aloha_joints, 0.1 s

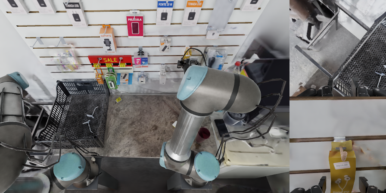R joints 72 -72 133 -222 -76 -184, 631 -303 446, 95 -6 -31, -6 -100 -1, 62. L joints 127 -98 115 -112 -90 -183, 271 678 421, 7 6 -100, 64 -77 0, 37. Camera -128 -32 1162, 55 0 -83, 0 -100 0
[2.220, -1.706, 2.003, -1.958, -1.563, -3.188, 0.42, 1.256, -1.263, 2.320, -3.870, -1.325, -3.212, 0.71]

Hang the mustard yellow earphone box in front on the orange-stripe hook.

[2.220, -1.706, 2.003, -1.958, -1.563, -3.188, 0.41, 1.263, -1.252, 2.305, -3.867, -1.334, -3.209, 0.71]
